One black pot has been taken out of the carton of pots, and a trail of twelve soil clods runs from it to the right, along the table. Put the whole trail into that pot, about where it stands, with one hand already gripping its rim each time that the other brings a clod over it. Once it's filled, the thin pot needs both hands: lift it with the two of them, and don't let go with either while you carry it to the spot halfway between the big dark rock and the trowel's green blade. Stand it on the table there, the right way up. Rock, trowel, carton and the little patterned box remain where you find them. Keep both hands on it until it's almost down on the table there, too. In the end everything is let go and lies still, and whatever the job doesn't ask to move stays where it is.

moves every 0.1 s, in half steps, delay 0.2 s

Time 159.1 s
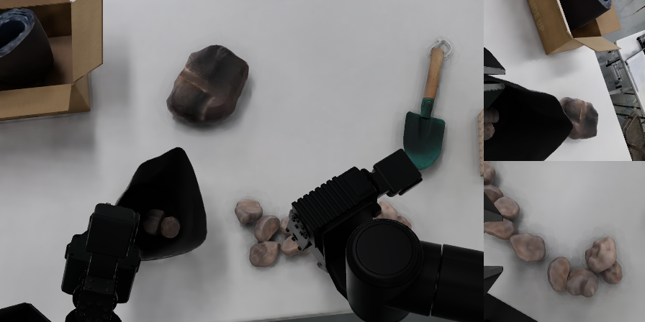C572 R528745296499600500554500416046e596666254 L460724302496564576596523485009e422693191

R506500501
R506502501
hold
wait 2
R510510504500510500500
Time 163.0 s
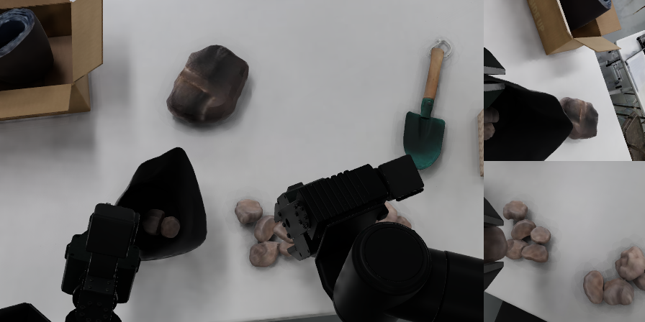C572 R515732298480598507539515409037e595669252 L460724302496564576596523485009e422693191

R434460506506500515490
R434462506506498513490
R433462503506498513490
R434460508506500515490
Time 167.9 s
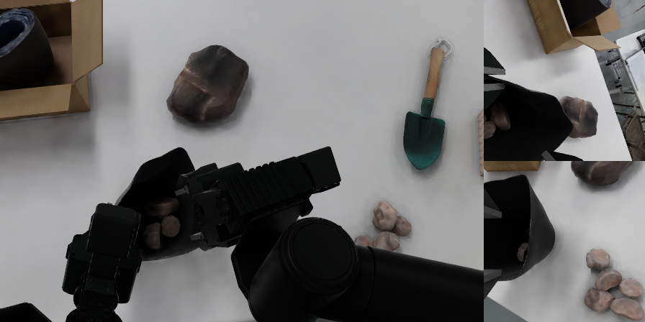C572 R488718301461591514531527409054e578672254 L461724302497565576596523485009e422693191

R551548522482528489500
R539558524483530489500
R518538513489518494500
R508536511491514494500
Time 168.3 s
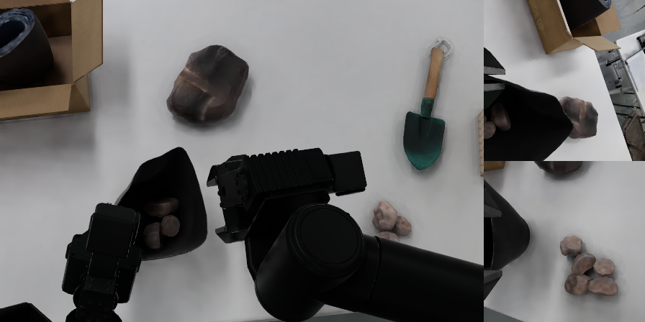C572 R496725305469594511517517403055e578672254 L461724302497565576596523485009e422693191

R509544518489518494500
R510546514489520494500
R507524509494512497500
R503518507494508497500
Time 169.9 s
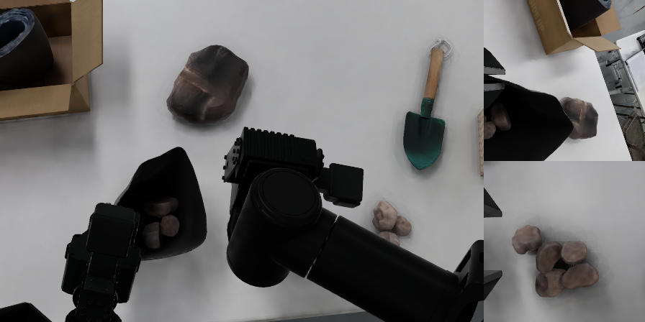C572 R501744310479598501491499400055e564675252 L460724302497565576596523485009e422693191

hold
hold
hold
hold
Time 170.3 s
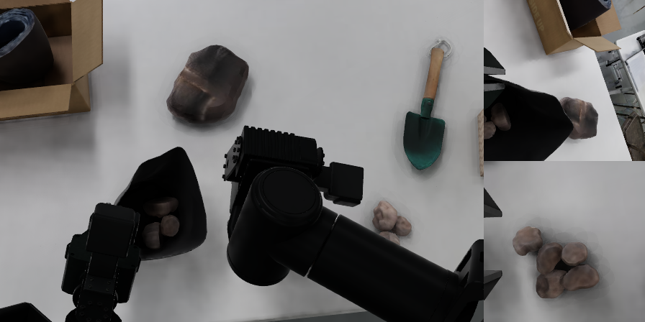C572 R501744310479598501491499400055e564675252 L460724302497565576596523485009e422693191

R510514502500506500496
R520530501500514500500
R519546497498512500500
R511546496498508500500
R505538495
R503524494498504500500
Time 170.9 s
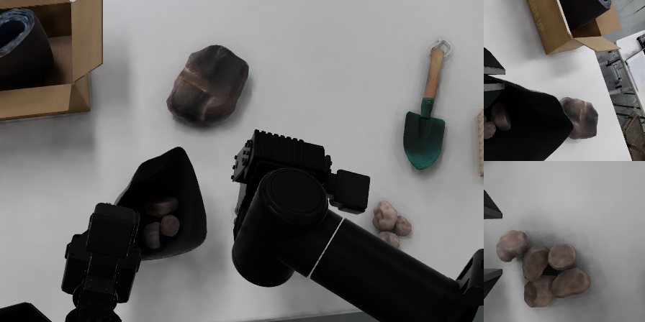C572 R504751312479598504484501401052e563677250 L460724302497565576596523485009e422693191

R501520496
R496520497
R496520497
R496518497
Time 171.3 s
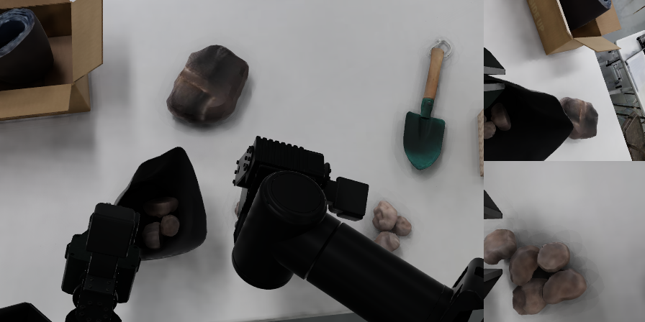C572 R504755312479598504482500402052e561678249 L460724302496565576596523485009e422693191

R496516497
R497518495
R498516498
R502508500500498498460
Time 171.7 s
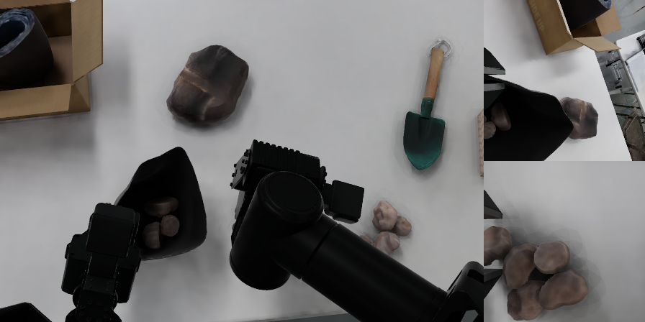C572 R503758311479598503482500402052e560678249 L460724302496565576596523485009e422693191

R502502502502498498460
R502500500500500500460
R502500498500500500461
R502502498500500500461
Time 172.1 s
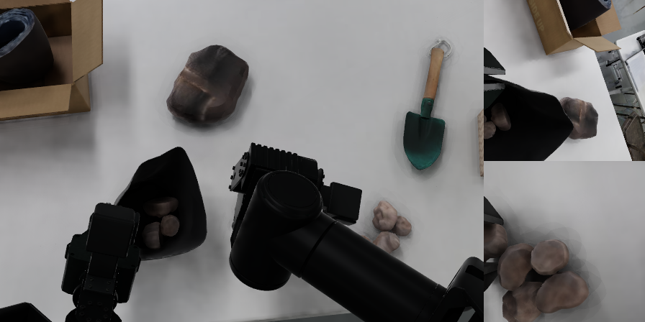C572 R503759311479598504482500402039e559677250 L460724302496565576596523485009e422693191

R502502498500500500461
hold
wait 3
R506478499
R511456498
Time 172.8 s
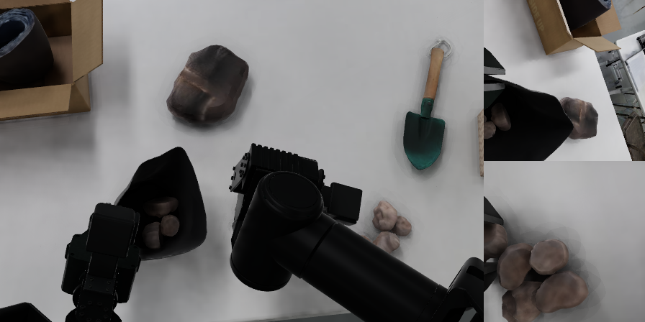C572 R503759311479598504482500402039e560677250 L460724302496565576596523485009e422693191

R510428500508486503490
R508410499515474506490
R499408494517470507490e565500500
R486412488517468507490e551498498
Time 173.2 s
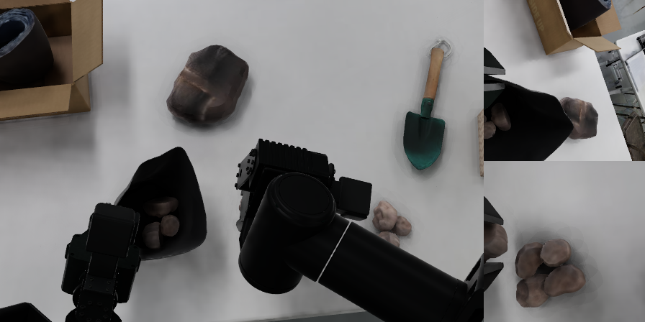C572 R505746310477597506491504400039e569677251 L460724302496565576596523485009e422693191

R463418476517468509490
R458420473517468507490
R444422473517466509490
R441428476519468509490
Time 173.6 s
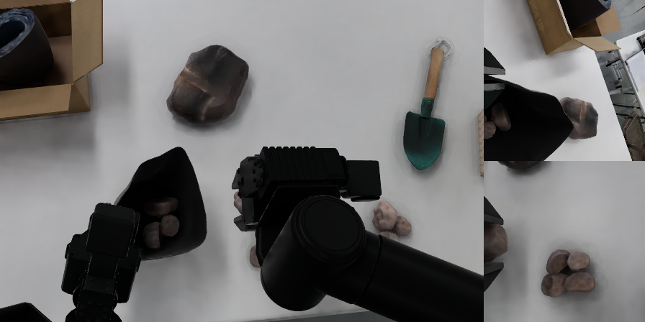C572 R500729306470595511513516402039e578675252 L460724302496565576596523485009e422693191

R438448480517470507490
R434464481515470506490
R453478489512480504490
R464514498506490503490
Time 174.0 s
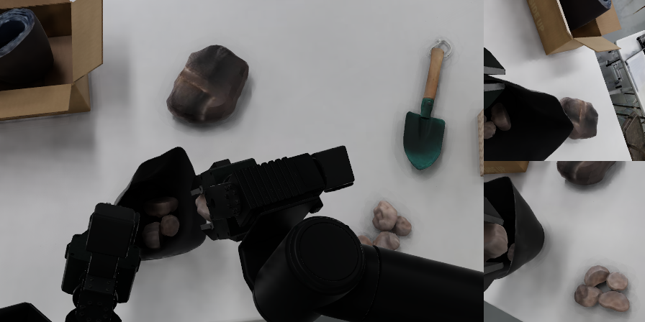C572 R487718302462591515533528410039e578673253 L460724302496565576596523485009e422693191

R461546506
R459560504
R463564504
R467566505
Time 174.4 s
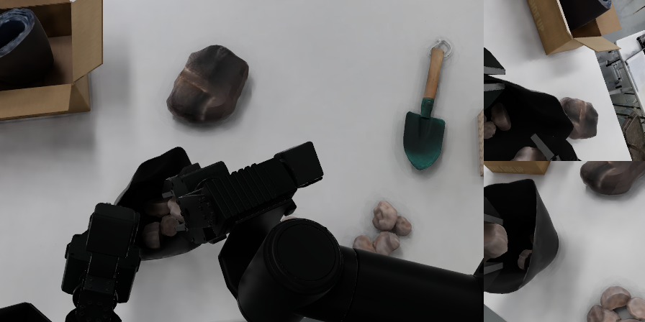C572 R480724303460590516536532412039e573674253 L460724302496565576596523485009e422693191

R473564504
R480542501
R484534501
R483532503
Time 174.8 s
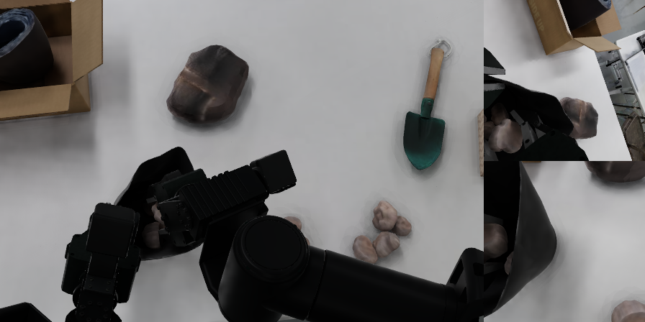C572 R475736305460590516536531412039e566677251 L460724302496565576596523485009e422693191

R484532501
R486526500
R488520500
R490516498
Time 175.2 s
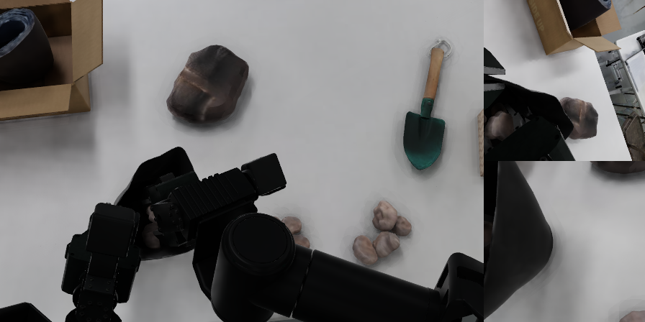C572 R472742306460590516536531412039e562677250 L460724302496565576596523485009e422693191

R490514498
R490514498
R490514500
R492514501
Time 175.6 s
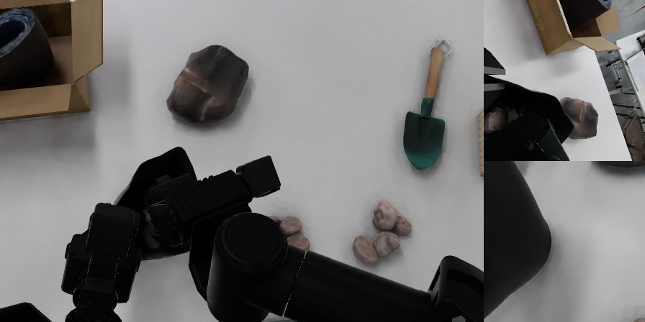C572 R471745306460590516536531412039e560677250 L460724302496565576596523485009e422693191

R494506501
R498504500500500498514
R500504500500500498509
R502504500500498498507
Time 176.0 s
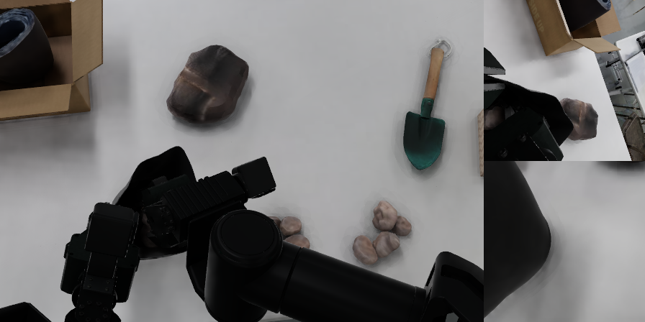C572 R469746306459590515536531412039e559676250 L460724302496564576596523485009e422693191

hold
hold
hold
hold
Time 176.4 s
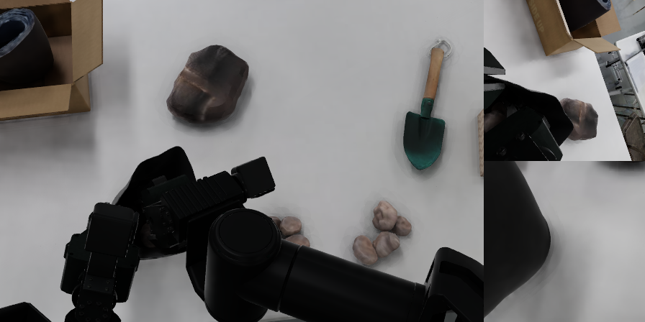C572 R469746306460590515536531412047e559675251 L460724302496564576596523485009e422693191

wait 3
R511476496
R520454491
R530424493
R536406490
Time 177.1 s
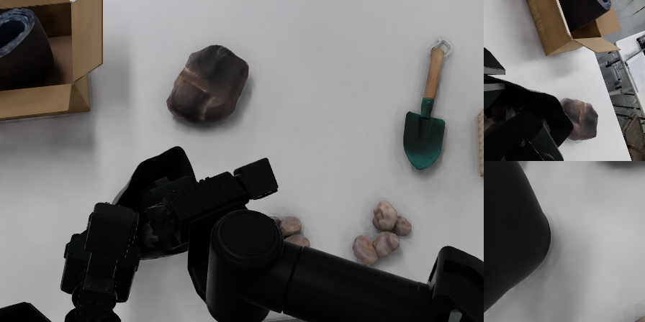C572 R472743305461591514537530412047e562675252 L460724302496564576596523485009e422693191

R538398492e554494507
R538400490e548492506
R545424485500496500500
R554444488501492494500
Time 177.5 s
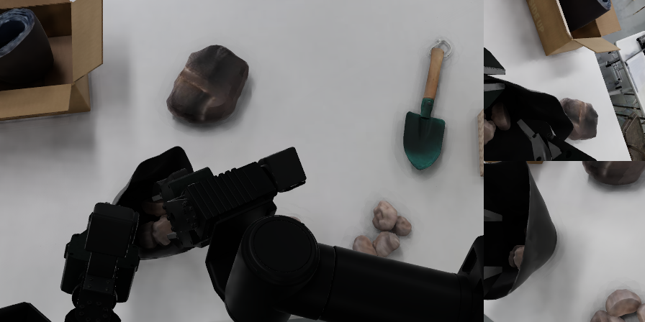C572 R480724301461591514537530412047e573673254 L460724302496564576596523485009e422693191

R560480491502484486500
R556508491501476480500
R553532488500476478500
R547542487499476480500
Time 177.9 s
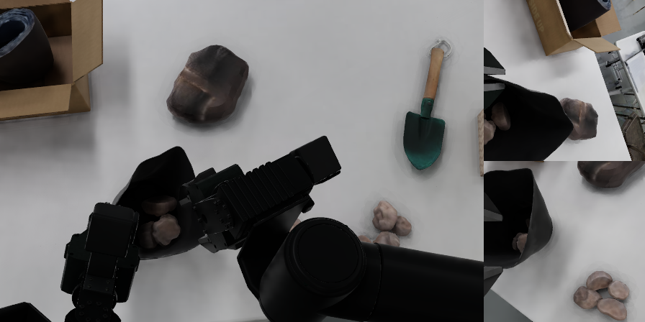C572 R492720298468594509550525417047e582669256 L460724302496564576596523485009e422693191

R543554485498476477500
R539556486500476478500
R531554485499476480500
R525546486499482482500
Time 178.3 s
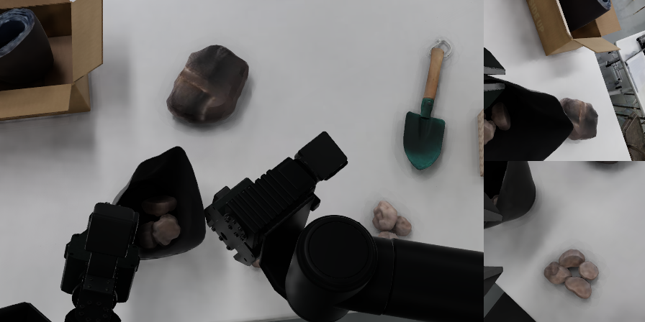C572 R500731294482598503567515428047e585666257 L460724302496564576596523485009e422693191

R518536491500486486500e492484511
R505518495499490494500e496482512
R508512501501492494500
R507514497501492494500
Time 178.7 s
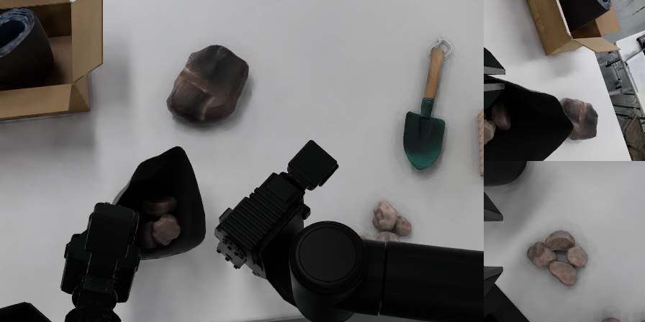C572 R504739292492600500576506435047e584665258 L460724302496564576596523485009e422693191

R505518493501492494500
R505512497501492496500
R503510496499494496500
R504510499501496496500
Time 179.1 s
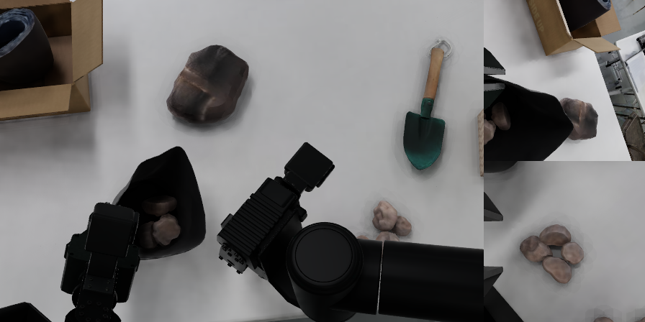C572 R506742290496600500579503439047e584664259 L460724302496564576596523485009e422693191

R503510496501494496500
R503510496501494496500e493488509
R500504498e494486509
R499498504
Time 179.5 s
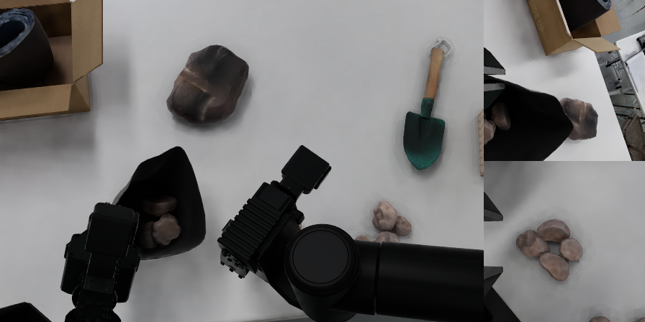C572 R507745289499600499581500442047e583664259 L460724302496564576596523485009e422693191

R497496504
R496498501
R496498501
R496498499
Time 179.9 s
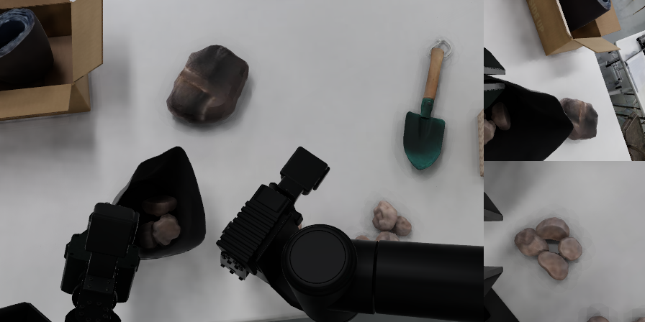C572 R507745290500600500582500442047e582663260 L460724302496564576596523485009e422693191

R498498500
hold
R506512511
R513526520
R515538519
R511542510
R508538503
R506524501
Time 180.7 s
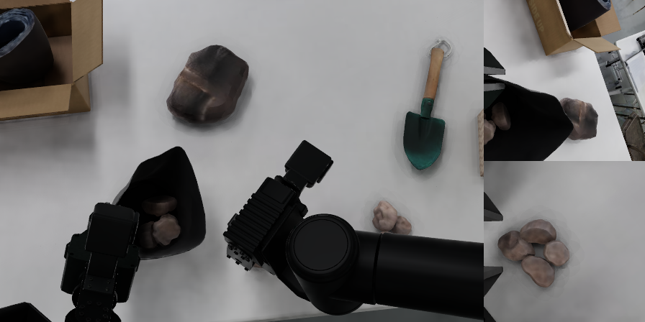C572 R509750294499600501582501442047e582664260 L460724302496564576596523485009e422693191

R502520498
R500520498
R501520496
R501518496e496518489
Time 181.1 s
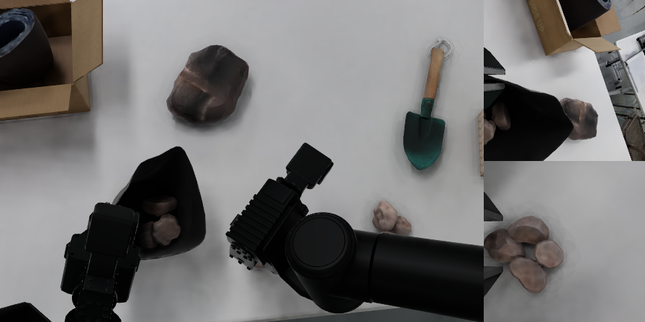C572 R509755294499600501582501442047e580666259 L460724302496564576596523485009e422693191

R501518496e496518489
R501518494
R500516498
R500510500498500500460
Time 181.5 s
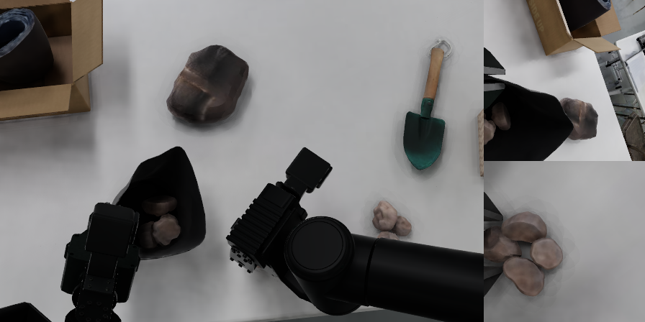C572 R510759294500600500582501442047e579668257 L460724302496564576596523485009e422693191

R500504498498498500460
R500502498500500500461
R502502498500500498461
R502502498500500498461
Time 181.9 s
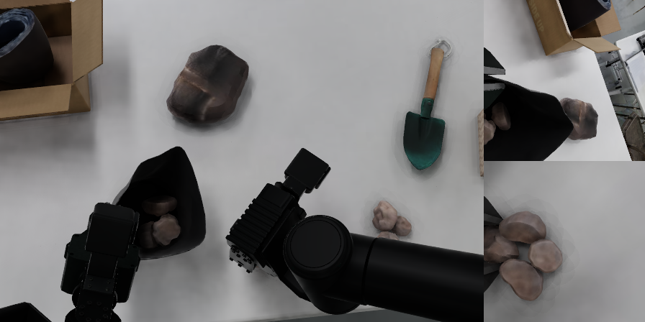C572 R509760294500600500582500442040e579668257 L460724302496564576596523485009e422693191

R503502496
hold
hold
hold
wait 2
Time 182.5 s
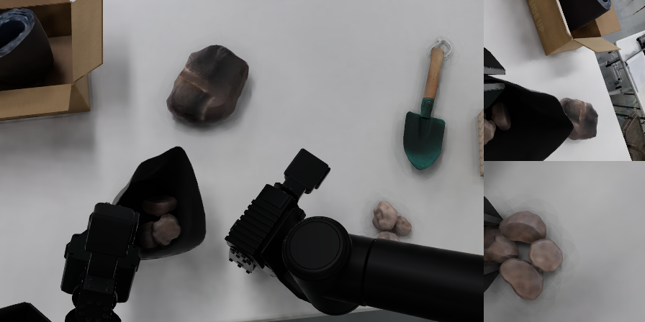C572 R509760294500600500582500442040e579668257 L460724302496564576596523485009e422693191

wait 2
R500480500
R500458500
R493422507502510511490
R490398513505520519490
R483390518504524523490
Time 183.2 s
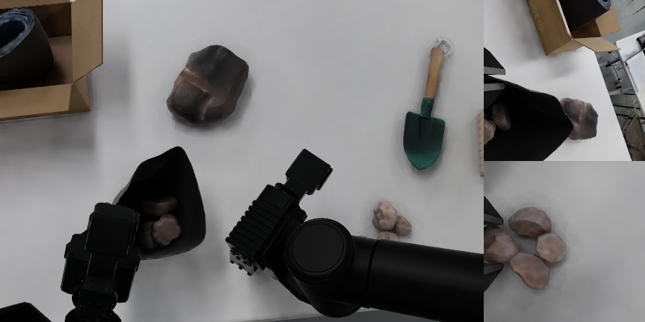C572 R510753293499600500580501440040e582666258 L460724302496564576596523485009e422693191

R473390520504524525490
R460394524506524525490
R453400527506526523490e498502500
R439414525506526523490e476512500
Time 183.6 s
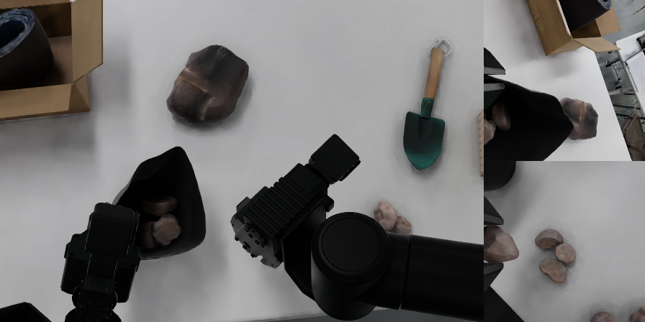C572 R506732296483599504566514426040e588664258 L460724302496564576596523485009e422693191

R423428516504524525490
R417452511502520523490
R419472511505520521490
R438486506503516517490
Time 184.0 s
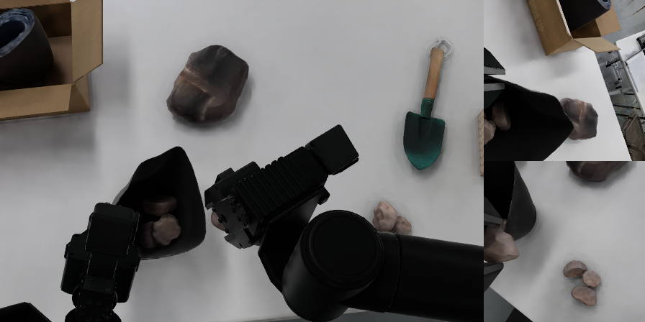C572 R492718300470595511549526417040e583666258 L460724302496564576596523485009e422693191

R450516506501508508490
R457544515
R460550512
R466554509
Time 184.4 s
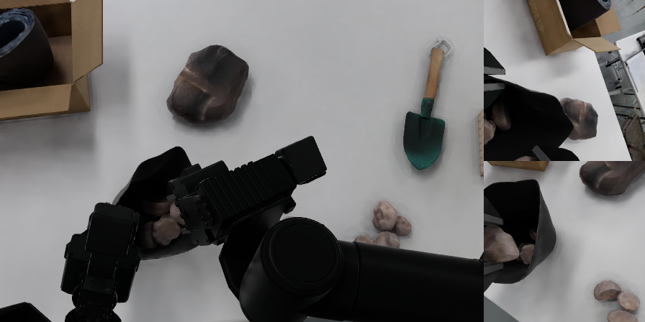C572 R482721302464592515540530414040e574670257 L460724302496564576596523485009e422693191

R470558511
R474558510
R483534505
R485526504
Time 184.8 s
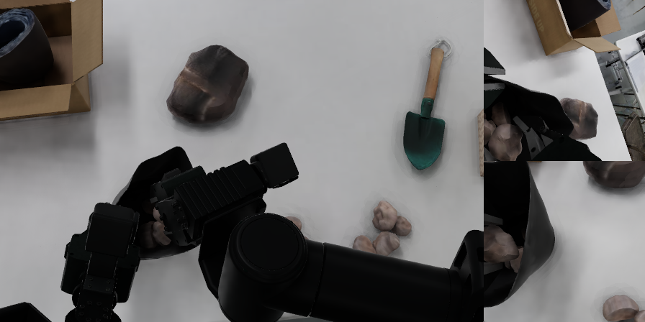C572 R477732304464592515540530414040e568672255 L460724302496564576596523485009e422693191

R483526507
R483526505
R485520506
R489514504
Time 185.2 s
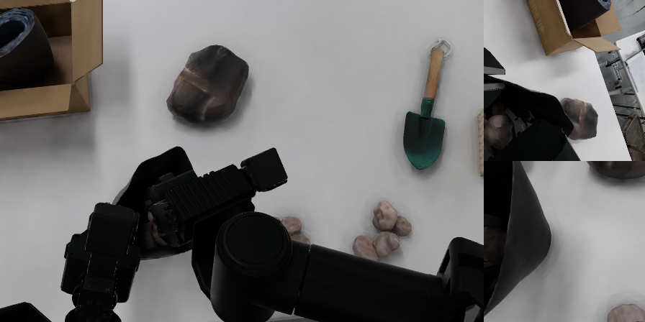C572 R474739305465592515540530413040e563674253 L460724302496564576596523485009e422693191

R489512504
R489510504
R489510502
R489510502
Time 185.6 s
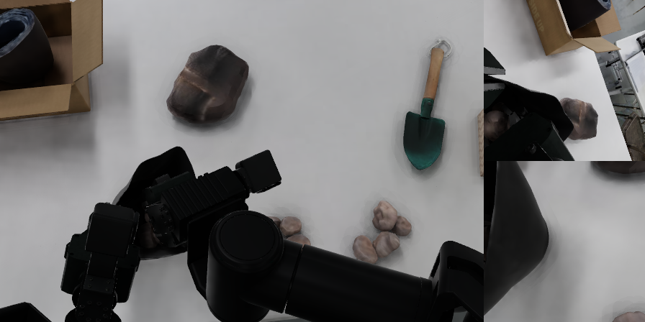C572 R472743306465592515540530413040e560674252 L460724302496564576596523485009e422693191

R491508503
R494504501500500502514
R496500501500500502510
R495496503500500502508
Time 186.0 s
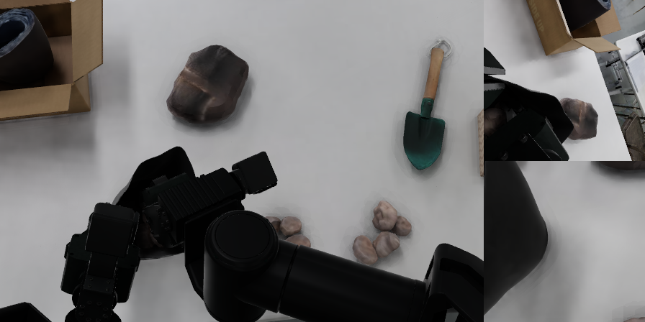C572 R472745306464592515540530413040e559674252 L460724302496564576596523485009e422693191

R495496503
R495494503
R495494503
R495496503
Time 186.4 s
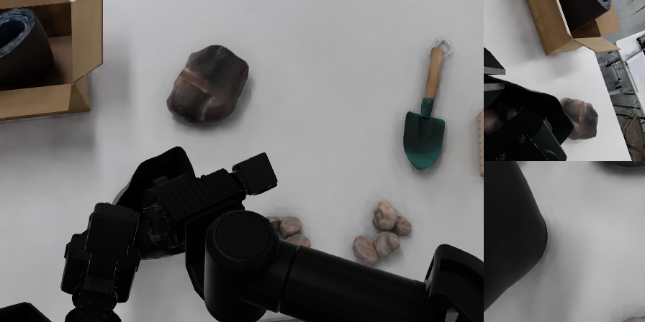C572 R471745306464592515540529413048e559675252 L460724302496564576596523485009e422693191

R498496502
hold
hold
hold
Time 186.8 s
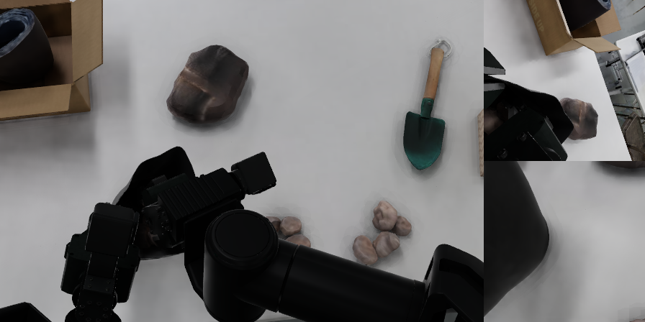C572 R471745306464592515540530413048e560674252 L460724302496564576596523485009e422693191

hold
R511478498
R519454493
R528428492
R532412489
R536404490
R538404488
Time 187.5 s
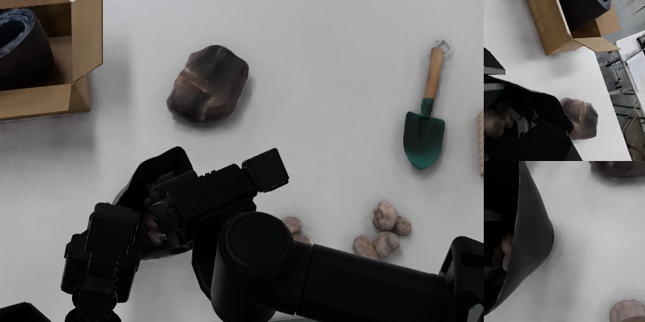C572 R476732303464592514540529413048e567672255 L460724302496564576596523485009e422693191

R552438492499502494495
R565468498496506487495e533484509
R545490499498506489500e521490505
R535518499496506489500
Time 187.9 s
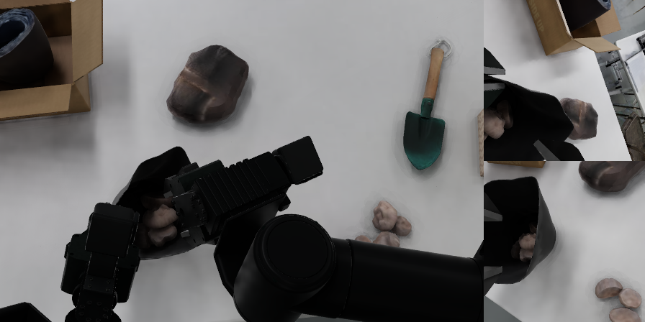C572 R487718301469594513539525412045e575668258 L460724302496564576596523485009e422693191

R545544499491506482500
R550550502489508480500
R540556504491510482500
R530562503491508482500
